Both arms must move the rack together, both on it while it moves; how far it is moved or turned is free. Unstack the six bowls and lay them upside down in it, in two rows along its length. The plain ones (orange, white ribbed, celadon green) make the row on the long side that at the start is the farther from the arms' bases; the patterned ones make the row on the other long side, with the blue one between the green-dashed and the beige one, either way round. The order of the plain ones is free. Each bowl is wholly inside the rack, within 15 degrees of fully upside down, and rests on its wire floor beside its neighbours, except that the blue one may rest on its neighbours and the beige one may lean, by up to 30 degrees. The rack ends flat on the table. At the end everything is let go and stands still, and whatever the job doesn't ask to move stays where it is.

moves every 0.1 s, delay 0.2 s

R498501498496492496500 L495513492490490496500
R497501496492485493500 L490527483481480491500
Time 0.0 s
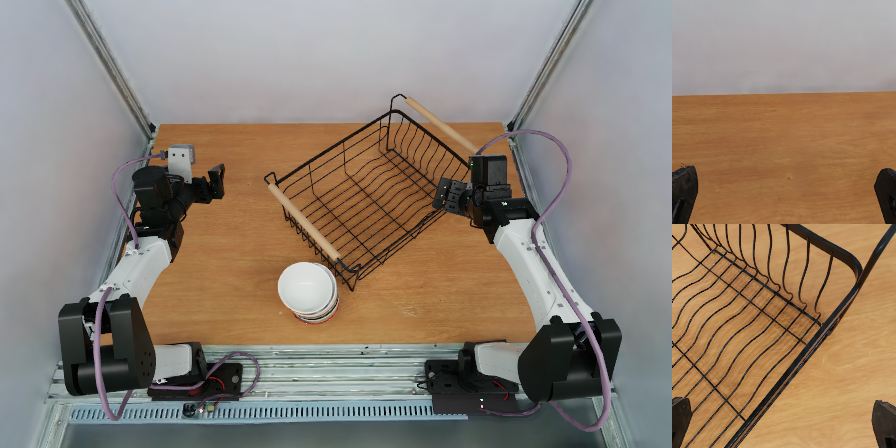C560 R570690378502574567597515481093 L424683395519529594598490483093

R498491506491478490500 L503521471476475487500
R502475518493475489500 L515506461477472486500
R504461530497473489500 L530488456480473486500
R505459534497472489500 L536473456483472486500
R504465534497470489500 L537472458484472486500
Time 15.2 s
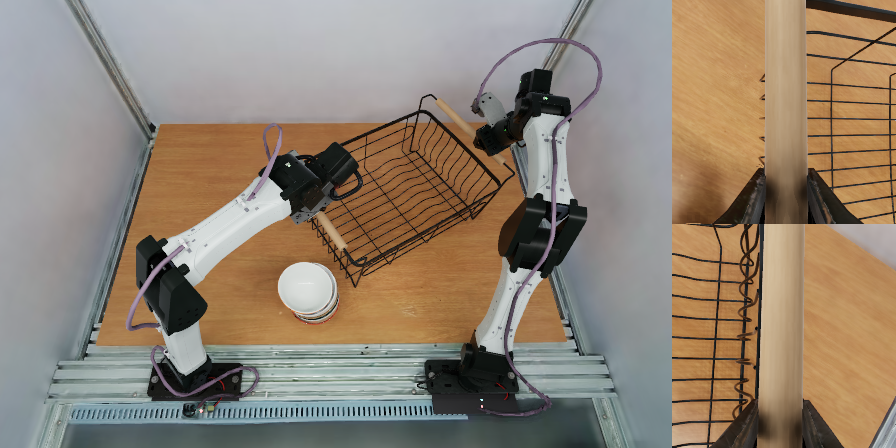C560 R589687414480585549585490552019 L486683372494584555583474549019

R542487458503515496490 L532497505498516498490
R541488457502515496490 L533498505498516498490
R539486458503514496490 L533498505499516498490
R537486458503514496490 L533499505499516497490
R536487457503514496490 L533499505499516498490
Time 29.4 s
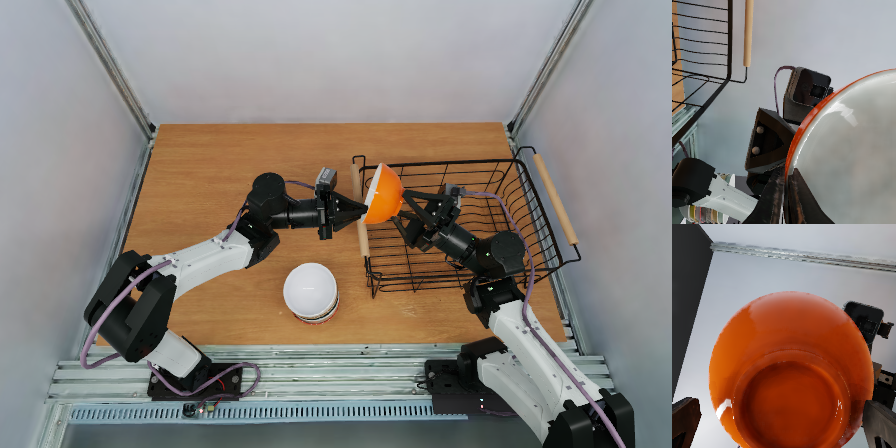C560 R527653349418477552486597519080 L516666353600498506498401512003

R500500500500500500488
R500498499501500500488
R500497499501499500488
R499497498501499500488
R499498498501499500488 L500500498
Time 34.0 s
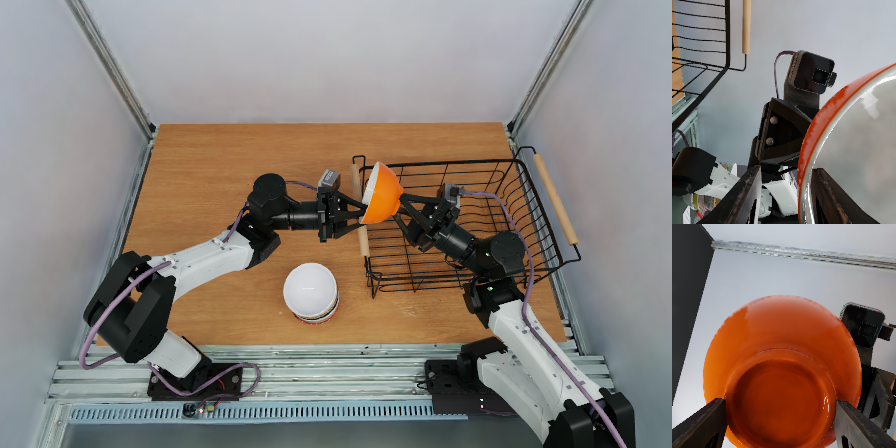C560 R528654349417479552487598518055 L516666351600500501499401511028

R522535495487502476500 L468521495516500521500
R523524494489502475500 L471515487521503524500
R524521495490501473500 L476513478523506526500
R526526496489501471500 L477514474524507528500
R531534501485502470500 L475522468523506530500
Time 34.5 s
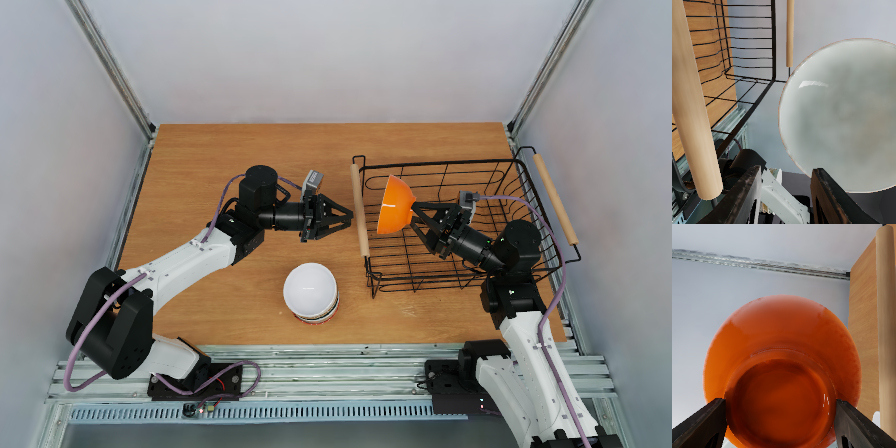C560 R537661350420505559512599508055 L507671350598521505522403493028

R535537505484502469500 L474528462522507532500
R540542511481502469500 L474531455521508534500
R545544515480503468500 L472530453520509534500
R548545516480502468500 L471529454520509534500
R550544516480502468500 L469528457519510534500
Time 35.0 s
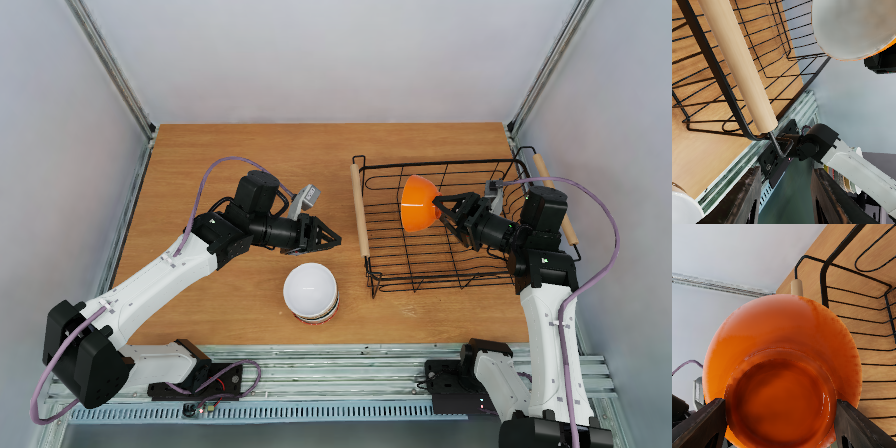C560 R551667356432537564543590494055 L500677338587548506548418468028

R551543517480501468500 L469526463519511534500
R553544519479501469500 L469523468519512533500
R553544519479500470500 L471520474519513533500
R555543519478501471500 L472518477519514533500
R554541519479500471500 L477515484519516532500
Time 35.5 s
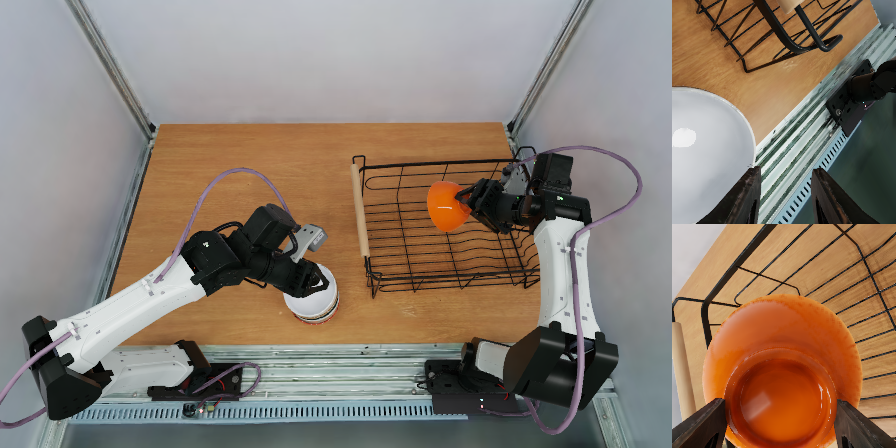C560 R573684369461575553575560471055 L492685319563578507565453440028

R553538519478500472500 L481515489518517532500
R547535518480499475500 L487515495516516530500
R541532517481498479500 L492513497514516527500
R528525510484498485500 L496509499511512520500
R519518505487498490500 L497507500508509515500
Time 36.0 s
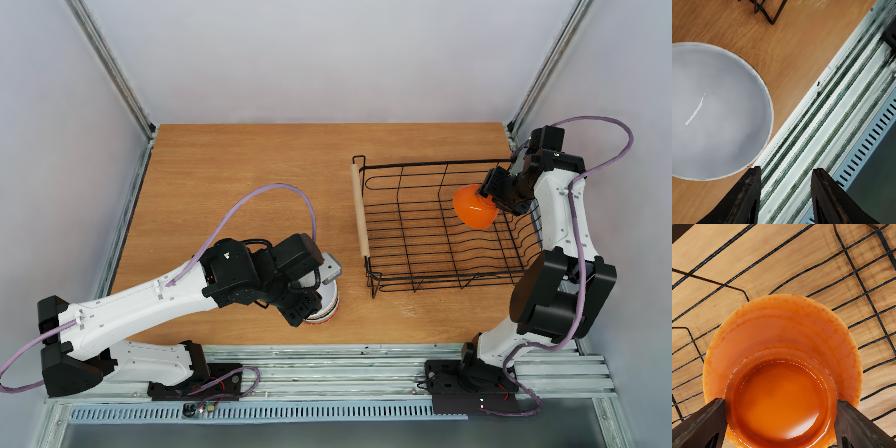C560 R592698382490593536588525460055 L489689312537592512557487419028

R509510496490498495500 L495504502505505510500
R502505492492498498500 L495502502504502506500
R499504489493498499500 L495501502503500504500
R497504489493498500500 L495501502502500504500
R497504490494498501500 L496501501501500503500
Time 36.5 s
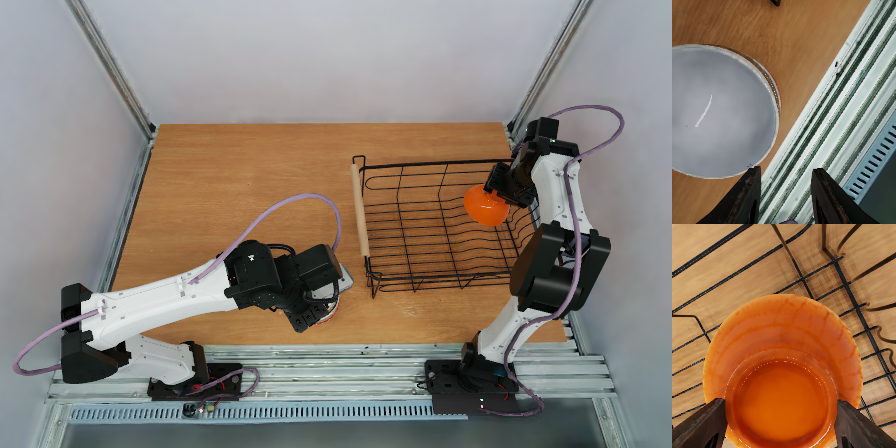C560 R597701386498595531590515459055 L490690312528595514551498414028

R496504490494498501500 L496501501501500503500
R496504491494498501500 L497501501
R497503493495499501500 L498501501
R497503495497499501500
R498502497
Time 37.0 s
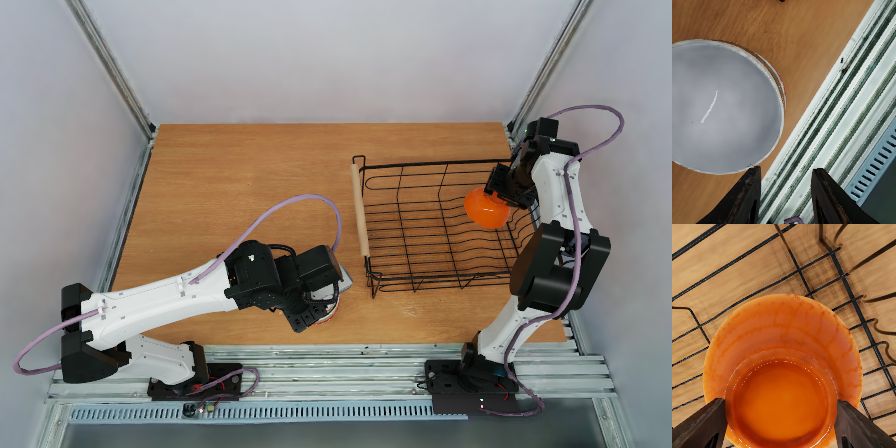C560 R597702384498596528590514460055 L489690312526595515552500414028

R499501498
hold
hold
R502502510502500500500 L510503506505498497500
R506504520504500499500 L518506513509496494500
R509514528504500499500 L521521511510497495500
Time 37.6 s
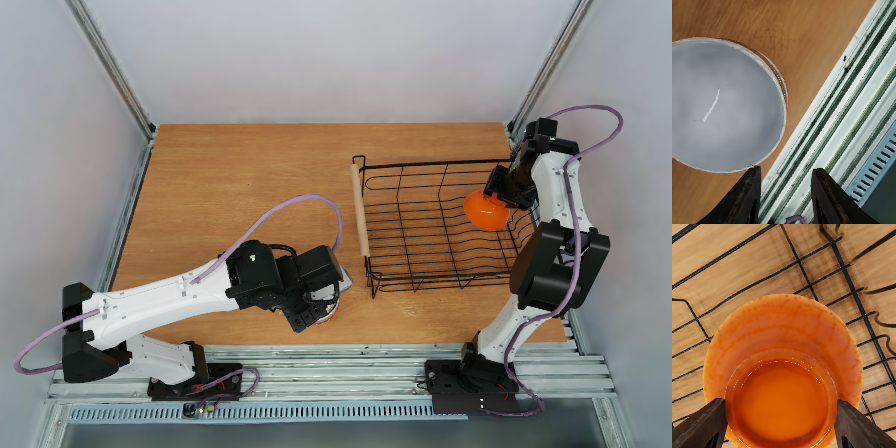C560 R597702383497597526591513460055 L488690313525595516551501414028

R511521534505500499500 L520538508508497498500
R508527525504500499500 L512547506505497502500
R505528514503500500500 L508546508502497503500
R503521506502500500500 L504535509501496501500
R502520500 L501527507501496501500
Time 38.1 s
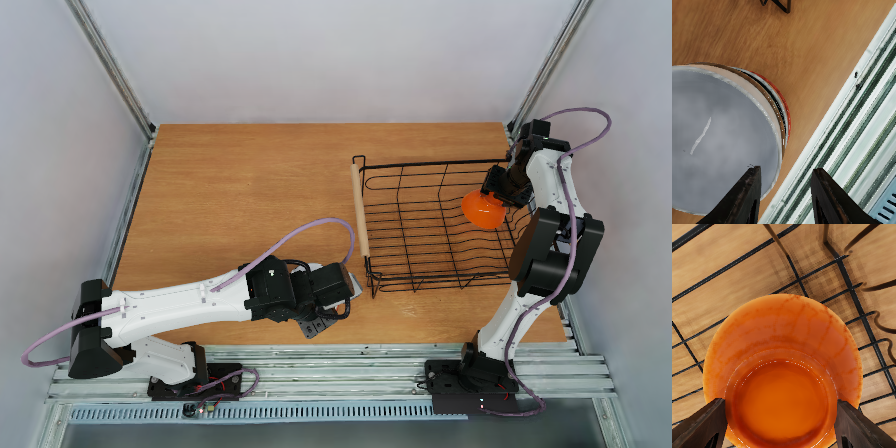C560 R599710389497597525591513460055 L494701314524594524550509414028

R502514500 L499517506501496500500
R502510502 L498512506500497500500
R503507502 L497509505500497500500
R503506501 L496509504500497500500
R502506501 L496509504500497500500
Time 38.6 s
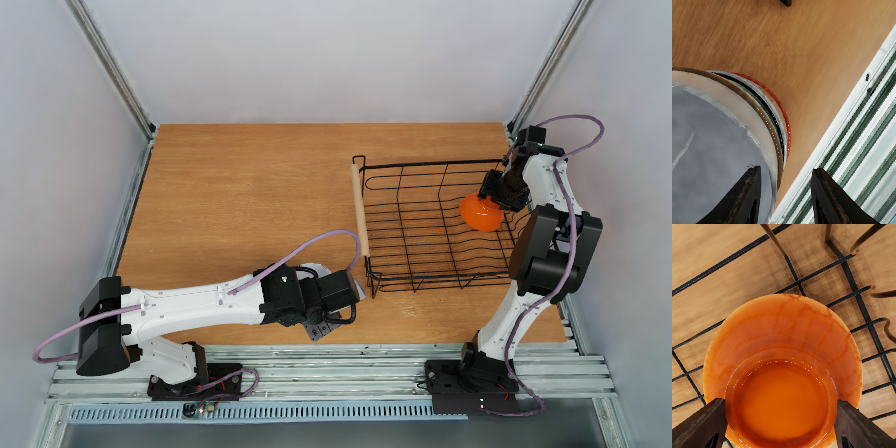C560 R598714389497597525591513461055 L495706315524594524550509414028

R502506500 L495509504500497500500
R502505500500501500517 L496507503500497500472
R501505498499501500517 L498503503500497500472
R500504498499501500514 L500500501500498499486
R500503498
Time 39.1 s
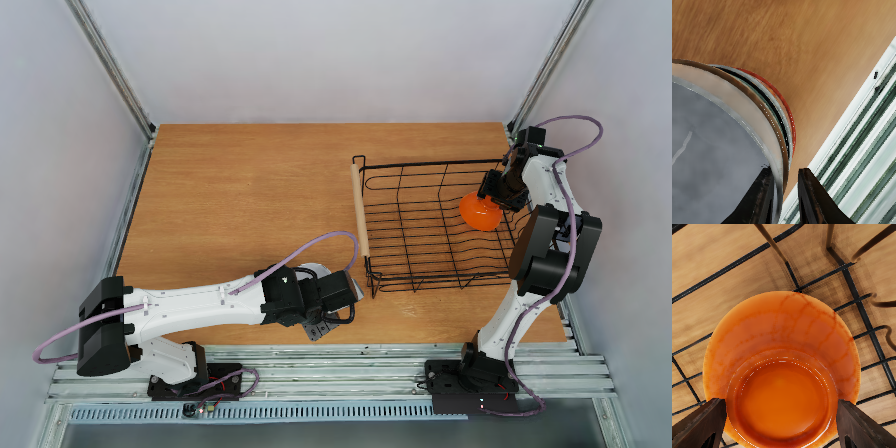C560 R599715390497596527591513461063 L494708316522594525552510415009

R500501498
hold
R497497494497500502500 L491495497498500503497
R495493489495500503500 L482490494497500508497
R491480493497500506500 L486471494499501504497
R489466499501500509500 L492451496500502500497
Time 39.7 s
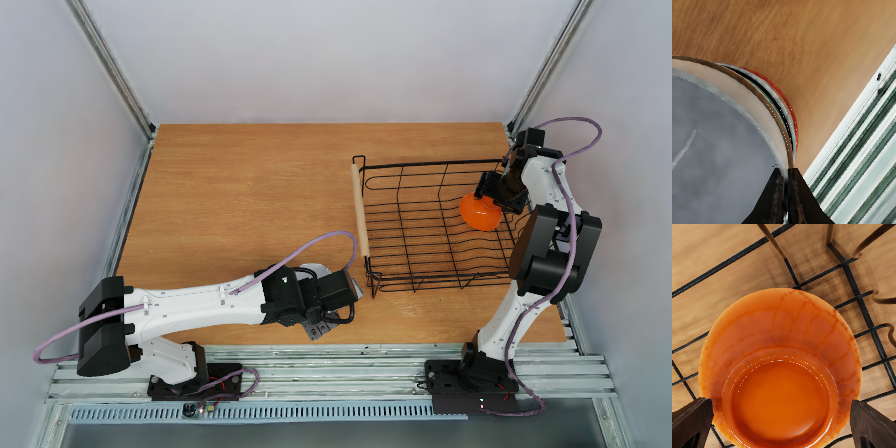C560 R598716389497597525591513461071 L493708316522594525553510416003

R486452507508501514500 L505430498504506489497
R485446509513503519500 L515416500508510479497
R482447500515505525507 L522409502511515470497
R479444494518506528507 L527405504513518464497
R472440487520506530500 L535404510514521459497
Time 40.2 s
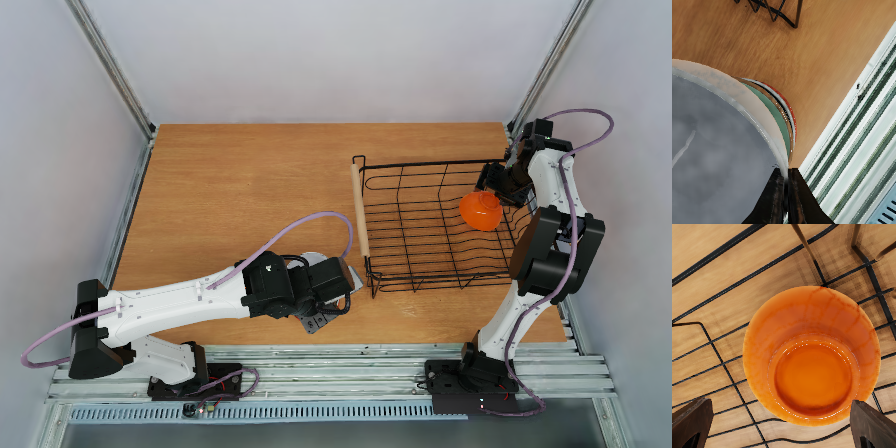C560 R595707390486595529589525461072 L494692316531591527551508414003

R464444481519505531500 L543402515516523455497
R459449478519503532500 L549404520517525453497
R458451478519502532500 L552403522518527451497
R457451476519501532500 L550411523517529451497
R457448474520501531500 L546419522516530452497
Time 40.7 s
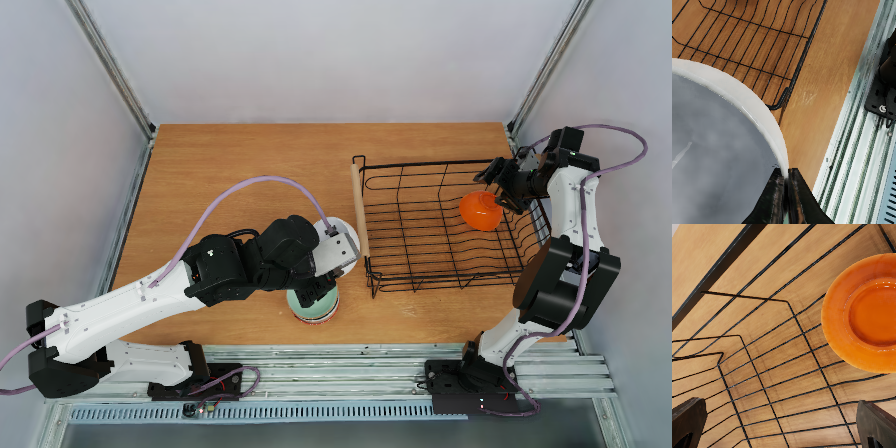C560 R585691382458576549569562463077 L505665324573563527537498407003

R456445472520500531500 L542437520513532456497
R456444470520499531500 L539450518510533459497
R458442469520496530500 L533460515506533462497
R459443468519494530500 L526464513502533463497
R461444469518491528500 L519470511496531466497
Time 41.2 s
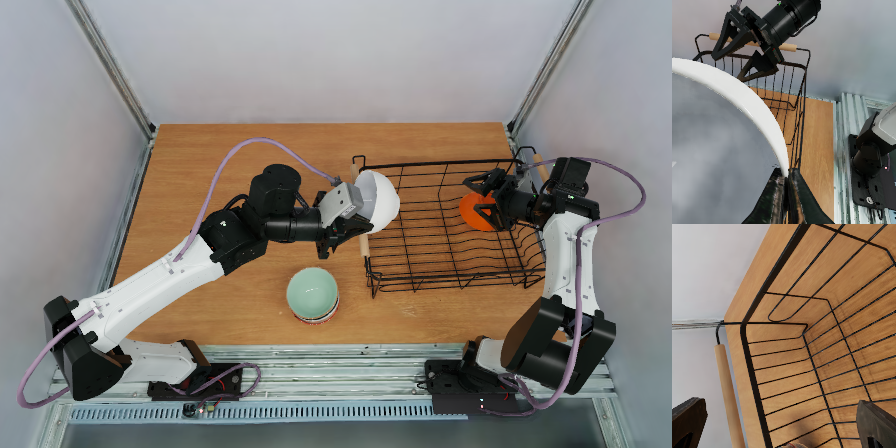C560 R570677370439548563543587476077 L518654340596525510513489401003

R462446468517488526500 L513477510491529470497
R464456472514486522500 L509489507488525477497
R466467475510484519500 L506499506486521482497
R472480483505485514500 L503500501490516487497
R479489489502487510500 L501498499494512491497
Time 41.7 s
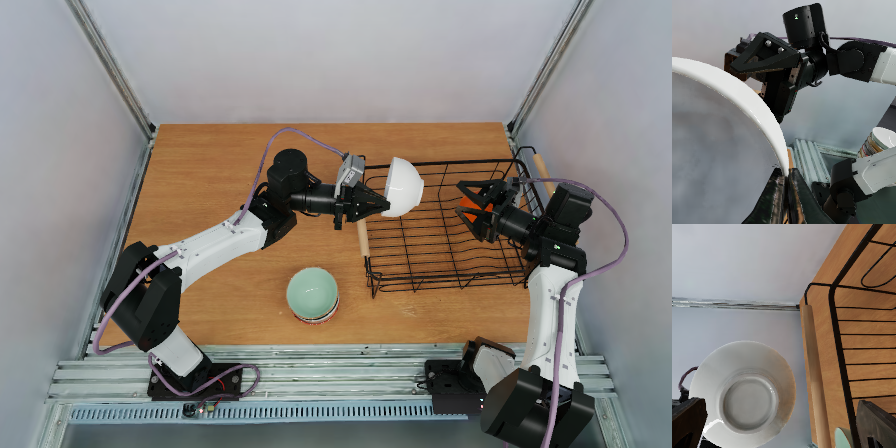C560 R557663359425517564517598495077 L526659352599497485485465407003

R488491494502491506500 L499489494501508492497
R492493496502494504500 L497482492505505493497
R495494497502496502500 L497482493507504494497
R495495497501496501500 L498486495507503495497
R495496497501496501500 L498487496507502496497
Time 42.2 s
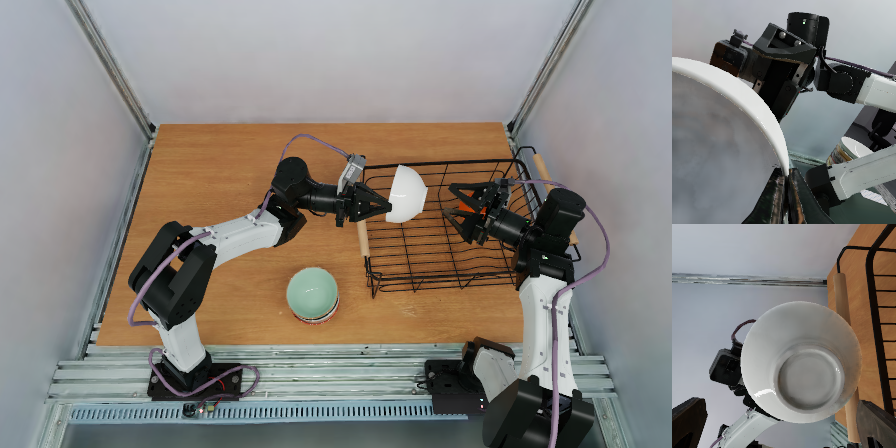C560 R553661357419509558509600497077 L527661352597491477476456413003

R496496497501497501500 L499488497507501496497
R497497497 L499489498506501496497
R498498498 L499490499505500497497
L500492499504500498497
L500494500
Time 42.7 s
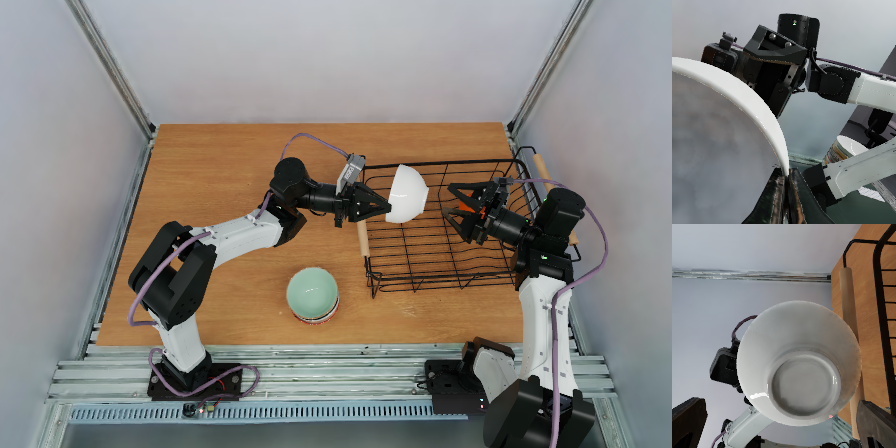C560 R552660356417508556509600498077 L526660351596489475473460412003

L500494501
L500494501
L500495501
L500498500
hold
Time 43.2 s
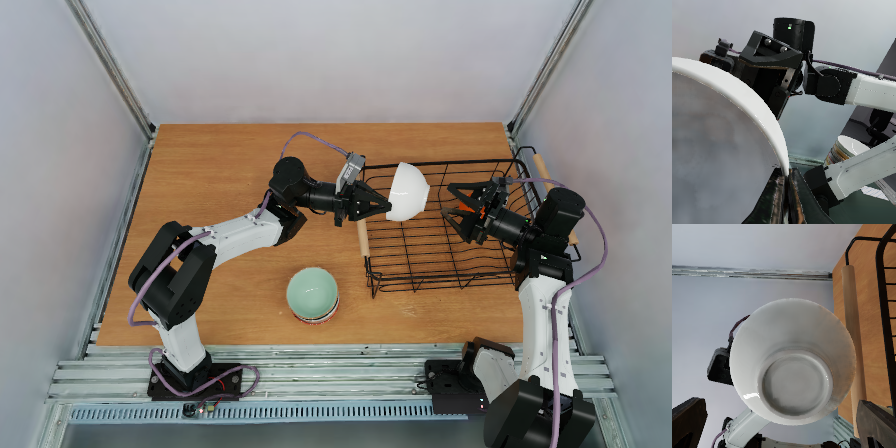C560 R552660356417508555508600498077 L527658351596488475472463411003

hold
hold
hold
hold
hold
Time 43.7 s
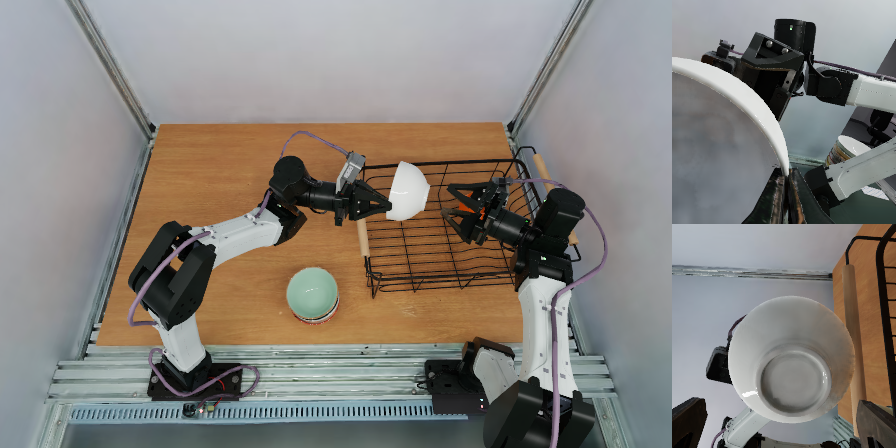C560 R552660356417508555508600498077 L527659351596489475473462412003

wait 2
R499499506502503500500
R498498512505506500500
R486503511504504501514
R477506509502501501514
R477504506501499501509
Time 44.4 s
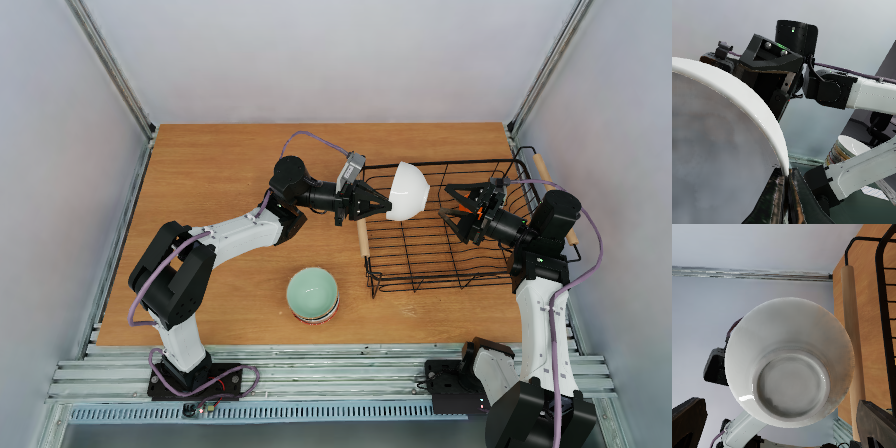C560 R550662357418507556508600499082 L527659351596489475473462412003

R483501506501500501500
R494498507502503500500
R499499507501503500500
R502499507501503500500
R503499506
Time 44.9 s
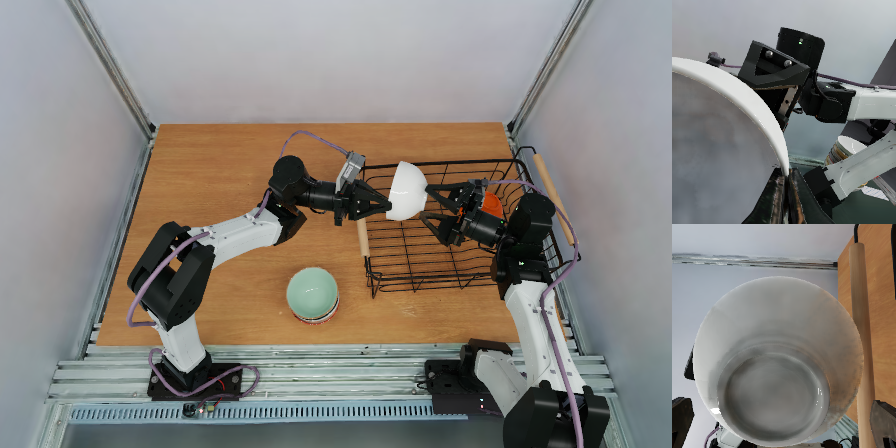C560 R542663357415506552507600500091 L526658351596489475473462412003

R503500506500502500494
R503501505500502500494
R502501505500502500488
R502500503500502500488
R501500502500501500488
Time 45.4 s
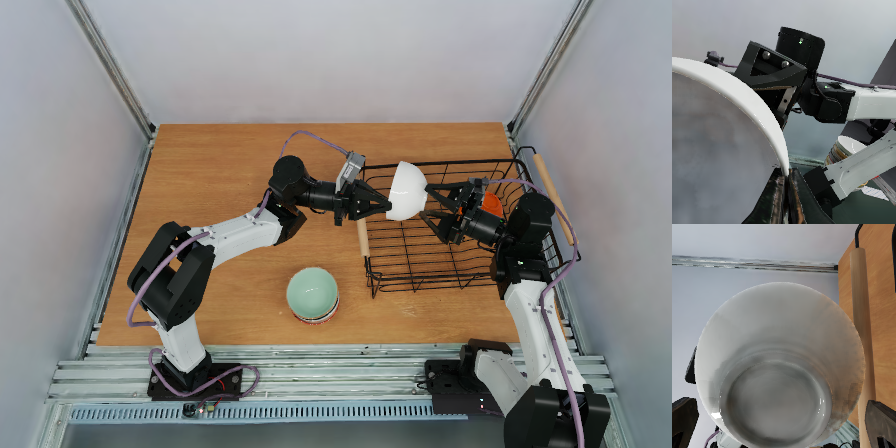C560 R542663358416506553507600500083 L526658351596489475473462412003

R501500501500501500488
R500500500500500500488
R500500500500500500488
R500500500500500500488
R500501500499500500488
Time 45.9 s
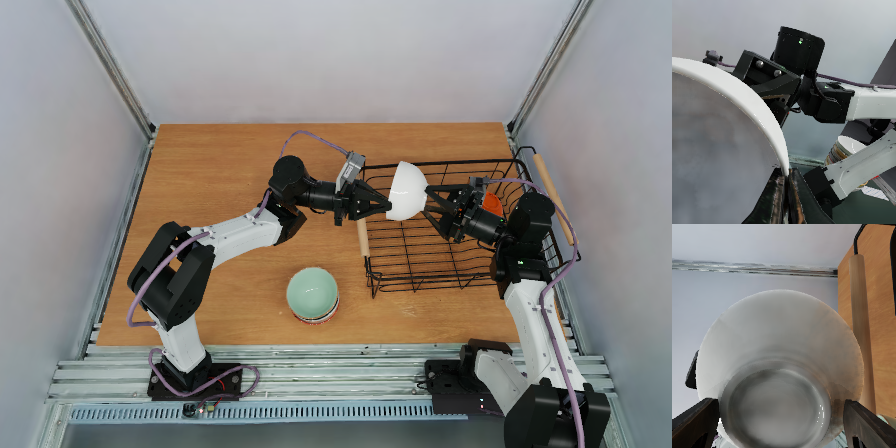C560 R543663358416505555507600501060 L526658351596489475473462412003

R500501499499499500488
R499501499499499500488 L501500498
R499501499499499500494
R499501499499499500494
R500501499499500500494
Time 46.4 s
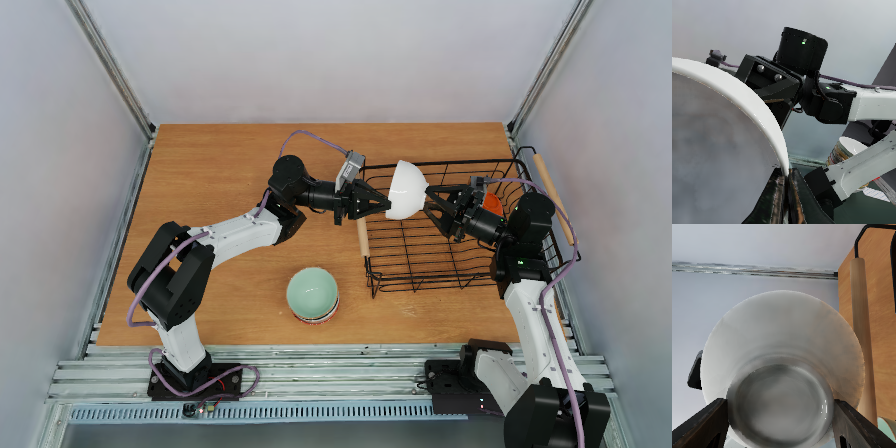C560 R543663359417505555507600501053 L526658351596489476473462411003

R500501499499500500504
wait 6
L501500500
L501499500500500500525
L501499500500500500525
L501500500500500500521
